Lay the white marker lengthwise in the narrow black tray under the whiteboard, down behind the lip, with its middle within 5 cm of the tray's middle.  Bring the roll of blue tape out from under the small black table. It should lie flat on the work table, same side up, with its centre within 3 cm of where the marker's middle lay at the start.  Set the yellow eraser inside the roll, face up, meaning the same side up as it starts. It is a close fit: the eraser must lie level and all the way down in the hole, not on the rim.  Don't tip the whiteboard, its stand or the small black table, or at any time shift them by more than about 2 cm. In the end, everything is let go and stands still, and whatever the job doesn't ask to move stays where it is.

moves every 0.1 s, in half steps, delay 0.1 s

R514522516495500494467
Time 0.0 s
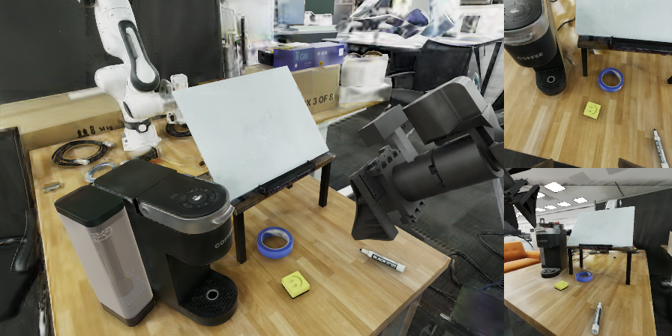C531 R545586344448570549568499573074

R528544531490500487467
R532554536486498484483
R532572536482494480500
R533580533478492477500
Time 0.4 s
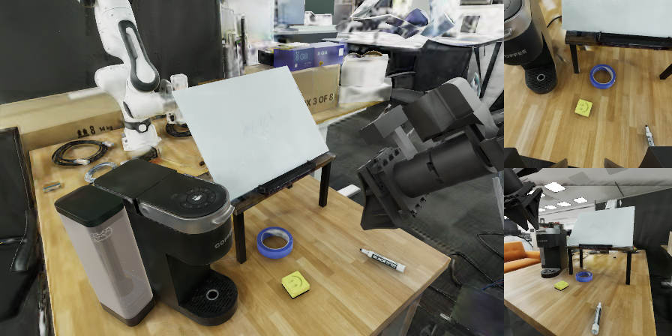C531 R550590350452573549570498572043

R539582535476492476500
R540582539476492476500
R538578539479490479500
R538576539479490479500
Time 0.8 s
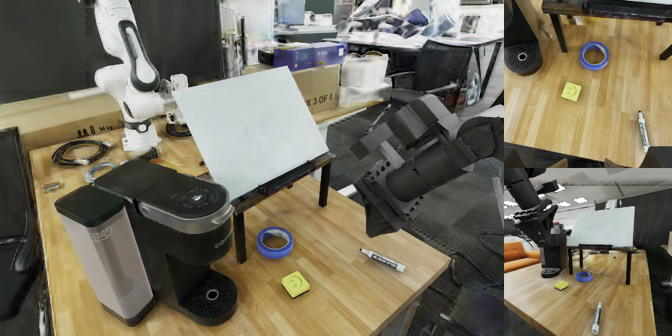C531 R556600356461582541570497572042

R539578537476490478500
R540578539476492478500
R540578539477492480500
R543580539477492480500
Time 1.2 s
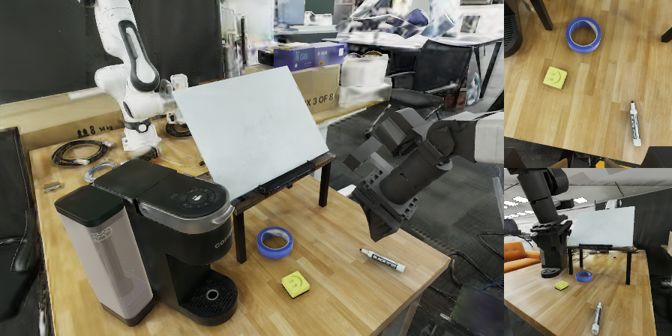C531 R564612365471590531568497573042

R545580539477492480500
R547580538477494480500
R546580536476494478500
R548580537478494477500
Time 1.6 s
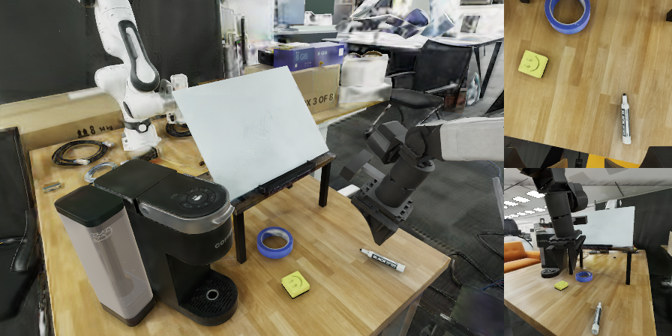C531 R570622372479595521566498575042

R551582538477494475500
R555582538477496475500
R555578536479496474500
R549570530481496478500
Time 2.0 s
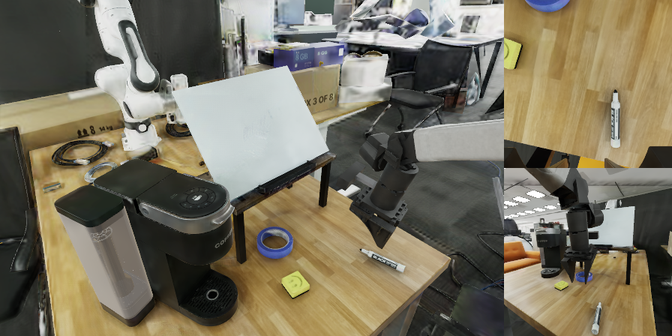C531 R576632380488599511565499576042

R543560522483496479500
R536554516485498483500
R534548511486498484500
R531544505487498486500
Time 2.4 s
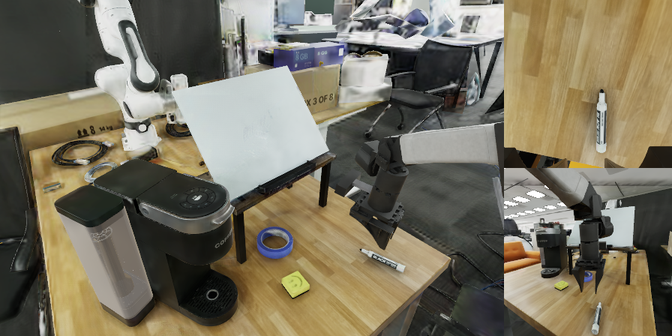C531 R580638385494600507564498577042

R529542502488498488500
R528540498486500489500
R525538497486500489500
R525540497486500489500
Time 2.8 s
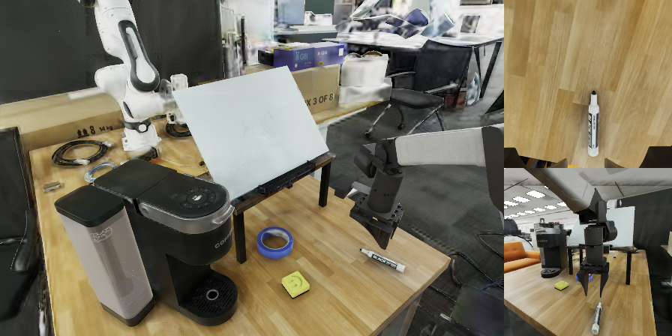C531 R582640387497600505564498577042

R525540497486500489500
R523536493489500490500
R522532490489500492500
R518528487490500494500
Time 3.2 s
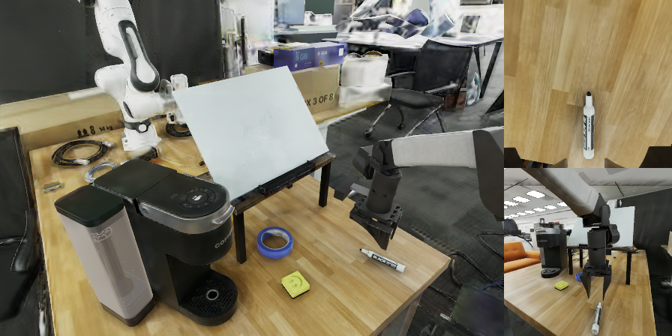C531 R583642388499600504563497577042

R517528485489500494500
R517528485489500494500
R517528485489500494500
R514524487491500495500
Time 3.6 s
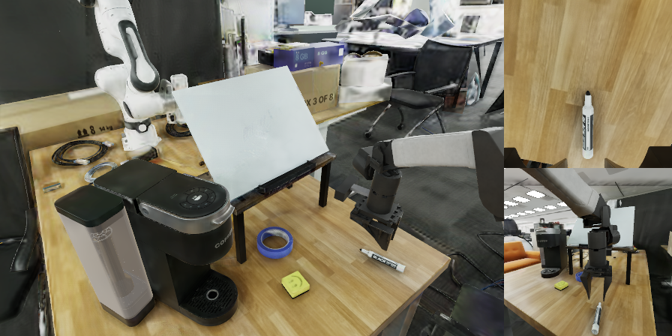C531 R584643388501600502563498578042

R509514491494500496500
R504506494
R500504496
hold
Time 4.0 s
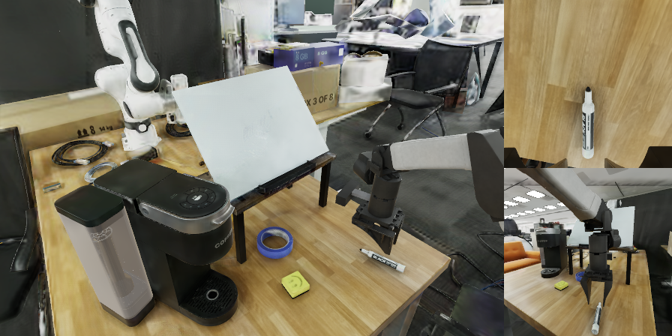C531 R585645387502600500563499578042

hold
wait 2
R496522500
R493538503
R490546502
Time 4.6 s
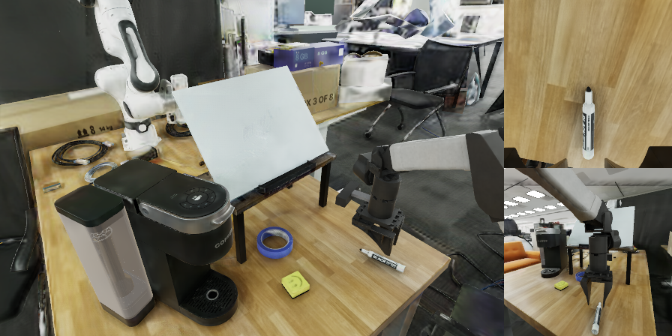C531 R585647387502600499563499578042

R489546501
R489536501
R491530500
R492526497
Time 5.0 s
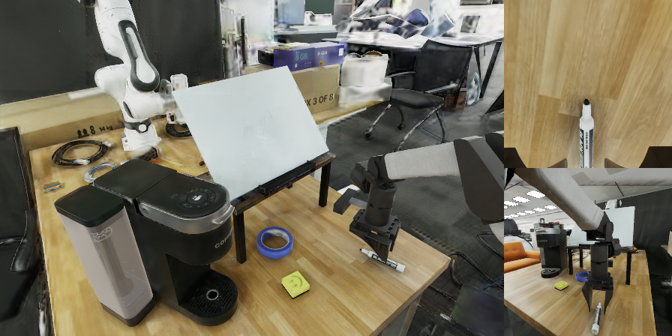C531 R585653388502600499563499578042

R491520495
R491520495
R490522494
R489526494
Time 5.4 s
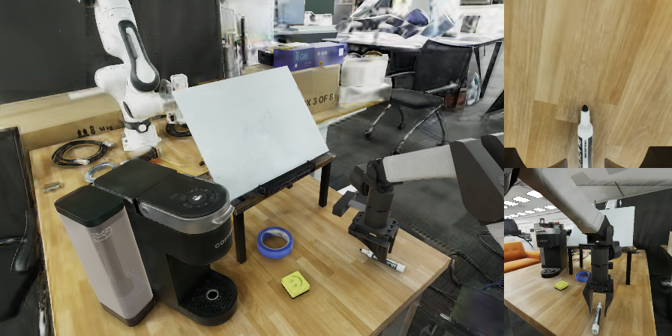C531 R585655389502600499563499578042

R489524494
R489520492
R489512492
R489508494
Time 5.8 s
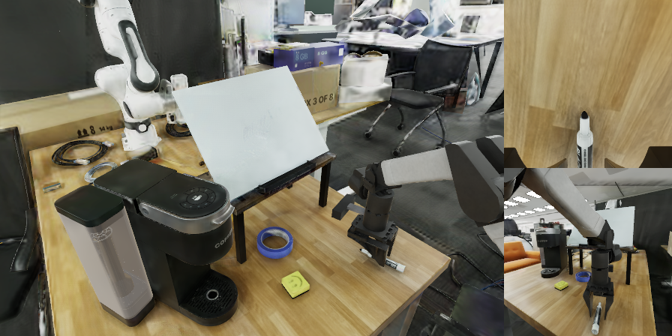C531 R585658389502600499563499578042

R489506494
R489506494
R491506491
R494504492
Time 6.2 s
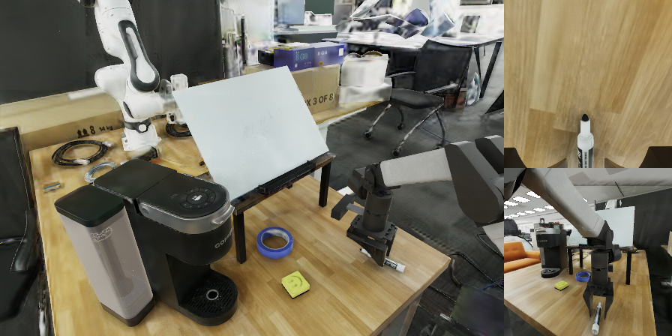C531 R584658389502600499563499577042

R497502495
hold
hold
R501498502500500500460
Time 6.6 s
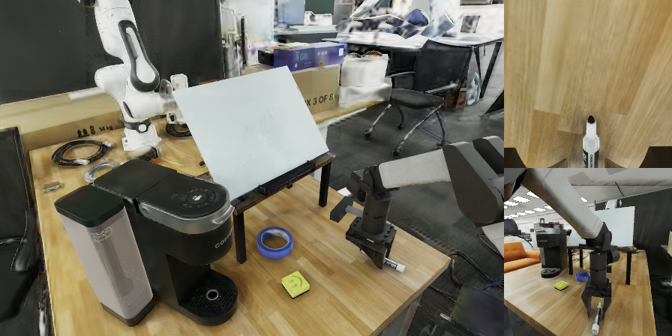C531 R583659388503600499563500577042

R501498502500500500460
R501498502500500500473
R501498502500500500486
R499498503500500500486
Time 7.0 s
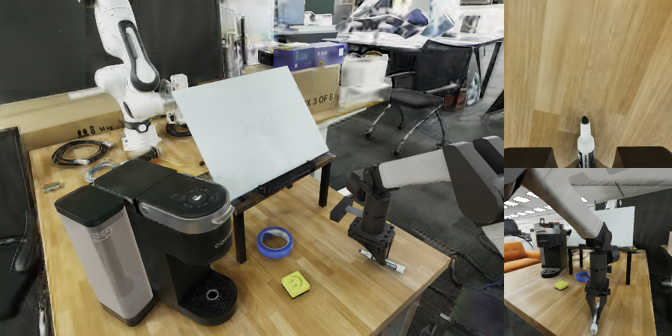C531 R583659388503600499563499577014

R501498502500500500486
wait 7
R499498503
hold
hold
hold
hold
hold
R498462505509488500490
R494424510518476500490
R483390515526464499490
R470362521536456501490
R455360526538452502490
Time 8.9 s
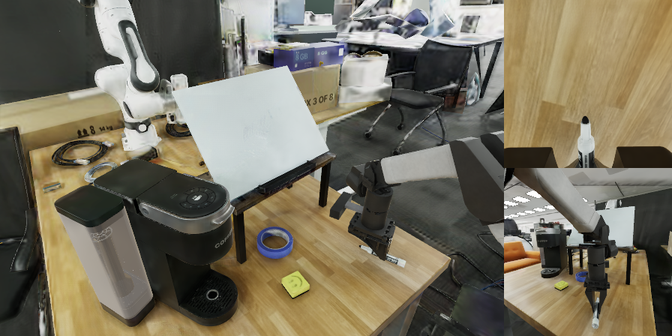C531 R582652389503600505556495583014

R449374524538450500490
R446394521534452497490
R444406517531452496490
R439408520531452496490
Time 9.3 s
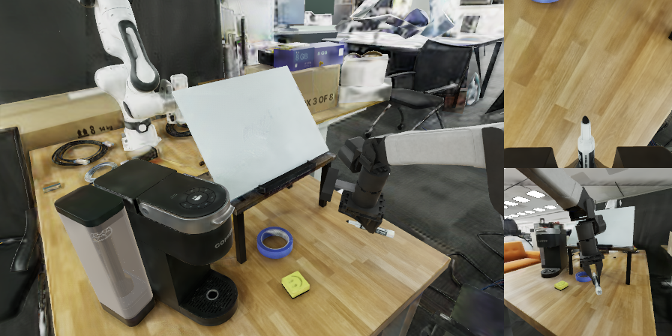C531 R572633394498597524532478592014

R435400526535452499490
R430390531540452501490
R426380535543452502490
R424372536543452502490
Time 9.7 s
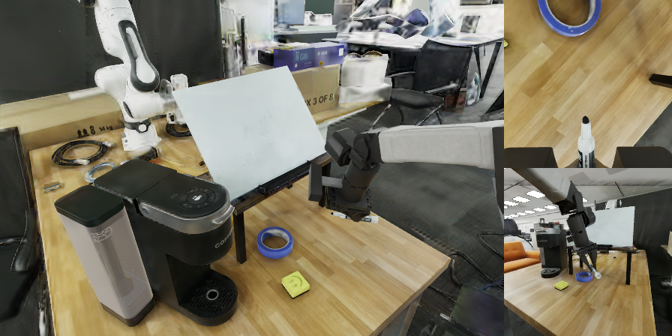C531 R561624398491593536510465593014

R424372536543452502490
R426374535541454503490
R426374530541454503490
R424376531541452503490
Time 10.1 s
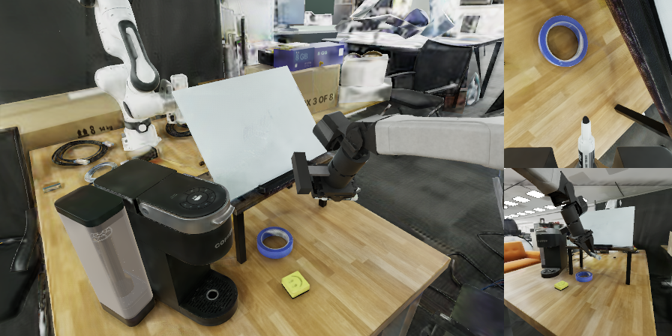C531 R548612404481586548490450586014

R421376530541450503490
R420390536539452504490
R419408540537454504490
R433438532528462502490
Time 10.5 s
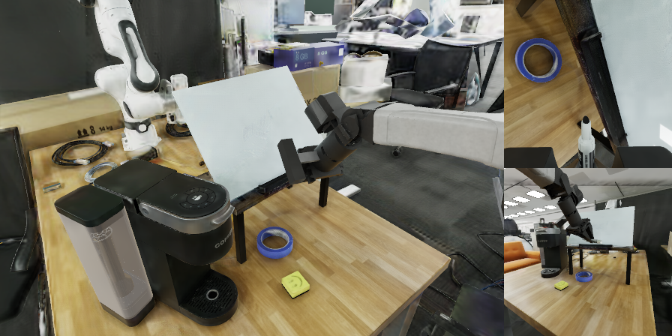C531 R537596411469574559474433570014

R439476531520466500490
R444504531514470496490
R447514529510472498490
R452508525510476498490
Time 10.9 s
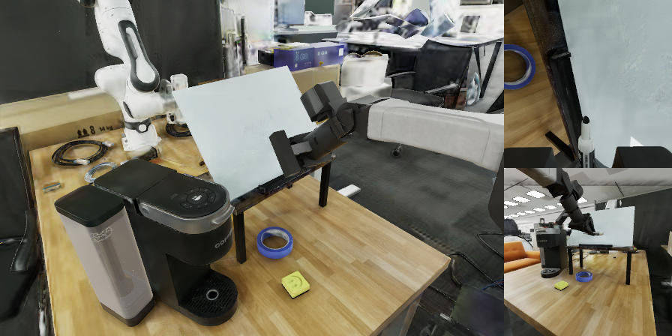C531 R530595417462569561465428560014

R462496518510480502490
R466490516510482502490
R471490514508484503490
R473496513505486502490
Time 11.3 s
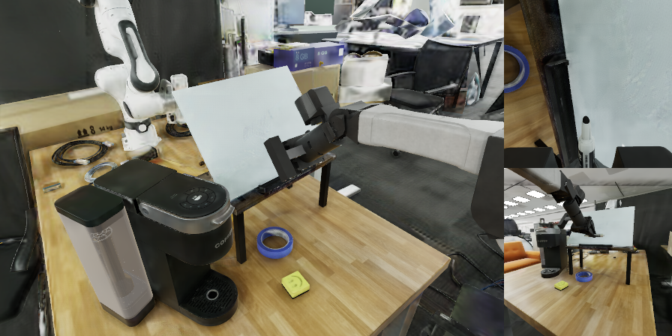C531 R527595420459567561461426555014

R475502512505488502490
R476502514505488502490
R477502513505488502490
R479498512504490503490
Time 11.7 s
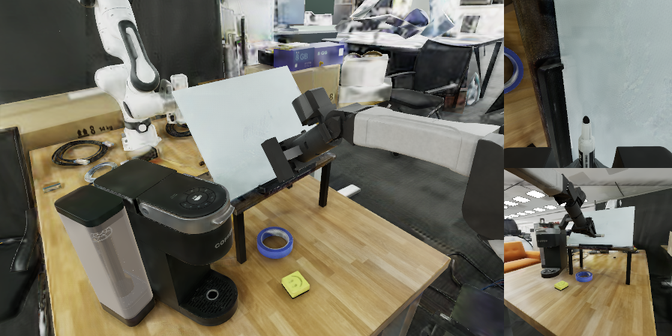C531 R524596422457566561459425552014

R484496508504492503490
R488494503504494503490
R492496502501494502490
R492496502501494502490
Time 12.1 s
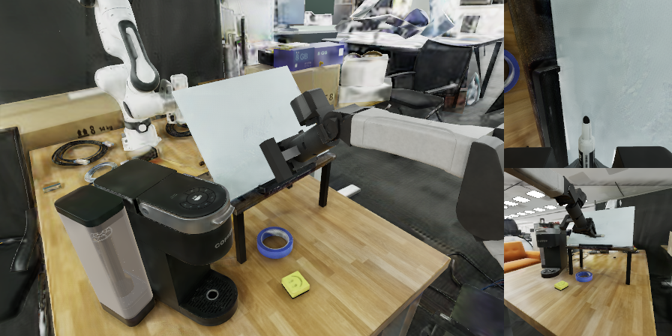C531 R523596423456565561459424551014

R492496502501494502490
R494500501
hold
hold
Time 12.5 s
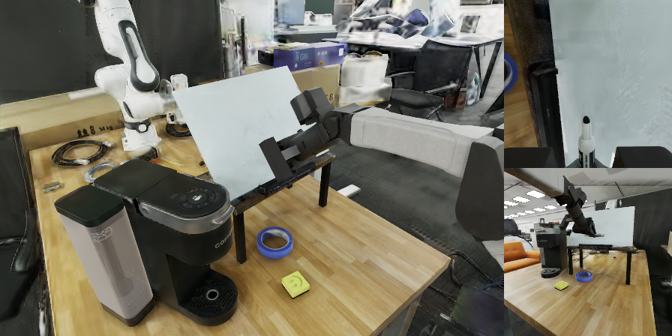C531 R522595423454565560458424550014

hold
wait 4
R503516501497500499490
R504530503496500497490
R502532504
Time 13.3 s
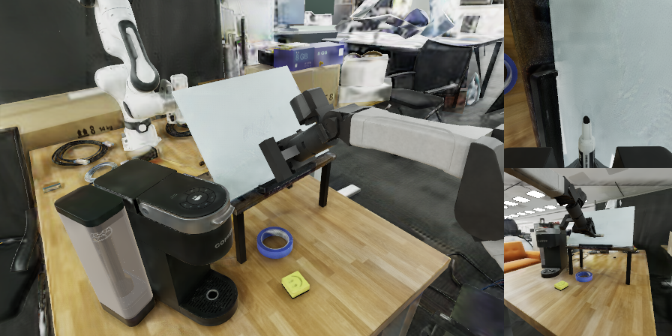C531 R521596423453565560458424549014

R501538502494500496490
R503542501493500494490
R504538500494500496490
R504526500
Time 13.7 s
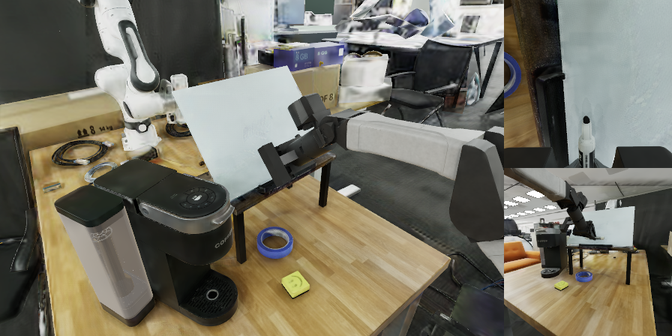C531 R521600424454567558456426551014

R506520499
R507524501496500497490
R507528501496500495490
R507534501494500496490
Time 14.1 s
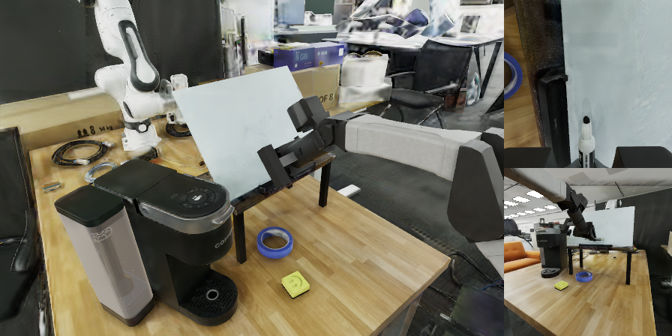C531 R520601424454567558456426551014

R510534502494500496490
R509526500496500495490
R510518502
R512514501
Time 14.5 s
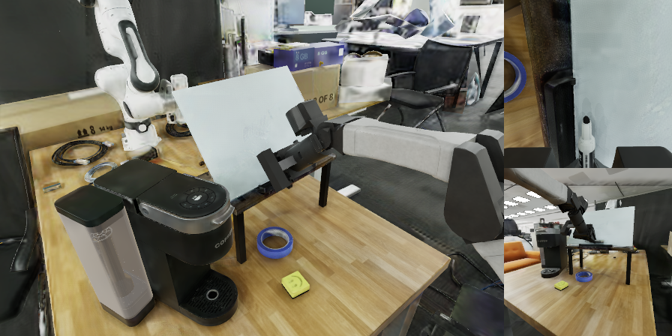C531 R520603424454568557455427551014

R512514501
R512514501
R512514501
R512512501
R509512500
R506512499
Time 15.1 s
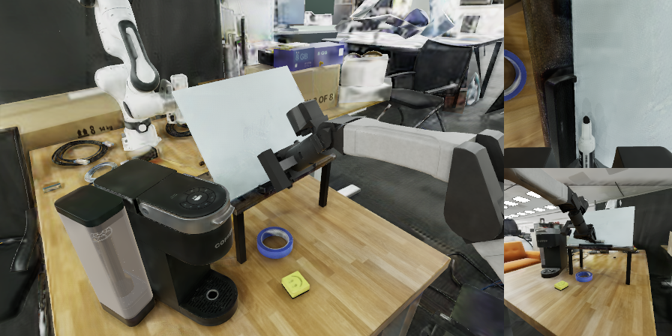C531 R521604424454568557455427551014

R503512496
R502512495
R503512496
R501506497
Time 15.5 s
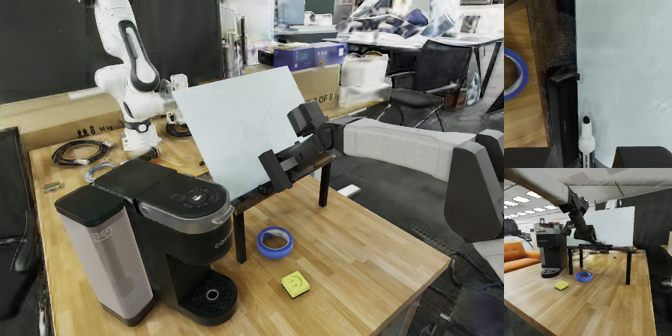C531 R522605424455569556455428552014

hold
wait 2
R500498500501500502514
R500498500501500502512
R500496500500500500511
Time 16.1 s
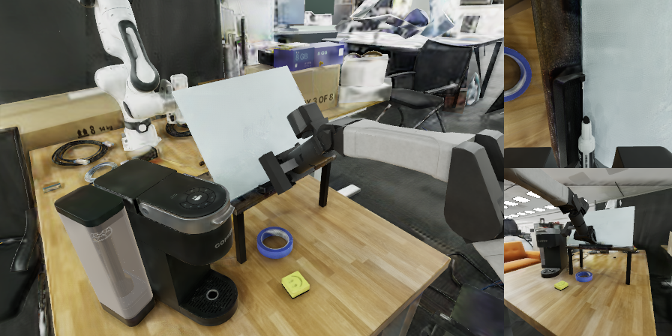C531 R521606424455569556454428552027

hold
R500494500
R500494500
R500494500
R501462497504500505500
R501432497511500508500
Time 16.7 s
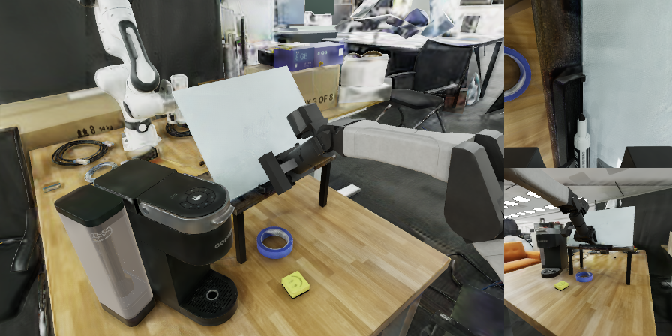C531 R522606424455569556454428552025

R508392485514500516500
R516352473517500523500
R515358475517500521500
R522384458505502524500
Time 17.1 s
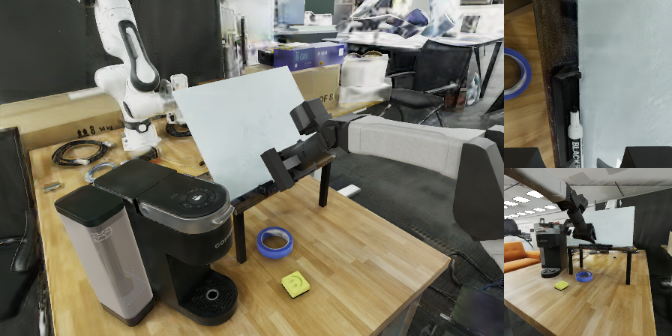C531 R523600422453568557456426551025

R531432439490502525500
R537470427478502524500
R531492426473502526500
R524502425470500530500
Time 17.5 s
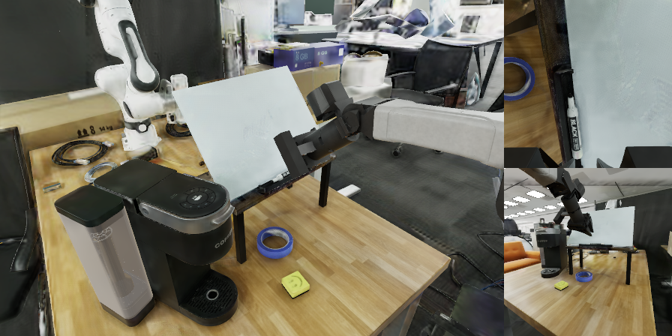C531 R529594412449568552463427558025

R515498433476500529500
R501508446476500529500
R491518453476500529500
R488526455476500529500
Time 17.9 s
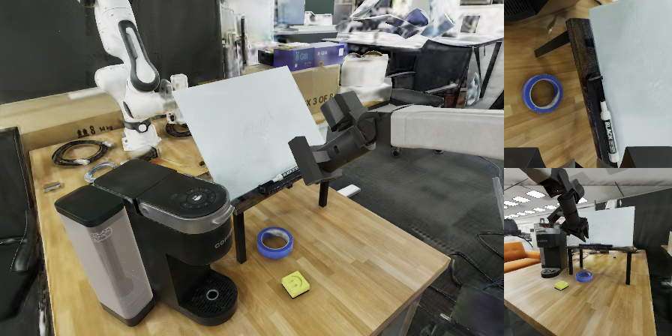C531 R531602403443571541470435570025

R487536458475502527500
R484538461477502526500
R480540467477502526500
R484524475482500522500
